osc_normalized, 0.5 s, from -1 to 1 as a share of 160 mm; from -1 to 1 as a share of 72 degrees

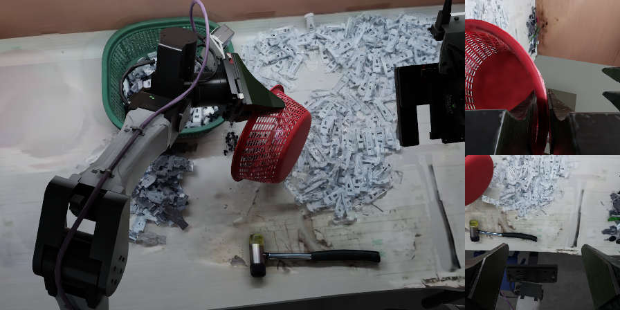R 277 -286 319, 49 0 -87, 2 -100 1, 87. L 402 -91 196, 13 -95 -28, -1 -29 96, 10. Camera -6 26 963, 39 -4 -92, -11 -99 0

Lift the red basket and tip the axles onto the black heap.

[0.000, 0.000, 0.000, 0.000, 0.000, 0.000, -1.00, 0.078, 0.104, 0.022, -0.086, 0.062, 0.001, 1.00]
